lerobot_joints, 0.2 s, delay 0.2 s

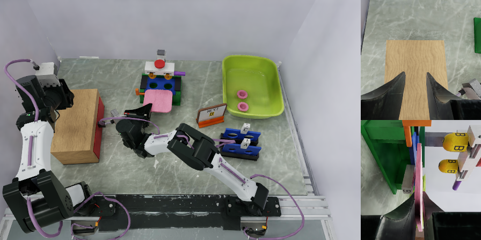R joints 63 149 97 40 69 -80, 399 100 85, 99 -11 -7, 7 0 100, 6. L joints 21 67 51 -14 20 5, 353 384 218, 89 -1 -46, 4 -99 9, 31. Camera -178 0 946, 51 -3 -86, -1 -100 4
{"right_j1.pos": 63.4, "right_j2.pos": 149.2, "right_j3.pos": 96.5, "right_j4.pos": 40.3, "right_j5.pos": 69.0, "right_j6.pos": -79.6, "right_grip.pos": 7, "left_j1.pos": 21.0, "left_j2.pos": 66.9, "left_j3.pos": 51.2, "left_j4.pos": -13.5, "left_j5.pos": 19.5, "left_j6.pos": 4.5, "left_grip.pos": 34}

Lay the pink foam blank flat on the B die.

{"right_j1.pos": 62.9, "right_j2.pos": 150.6, "right_j3.pos": 97.2, "right_j4.pos": 41.3, "right_j5.pos": 68.9, "right_j6.pos": -79.7, "right_grip.pos": 0, "left_j1.pos": 21.0, "left_j2.pos": 66.9, "left_j3.pos": 51.2, "left_j4.pos": -13.5, "left_j5.pos": 19.5, "left_j6.pos": 4.5, "left_grip.pos": 33}
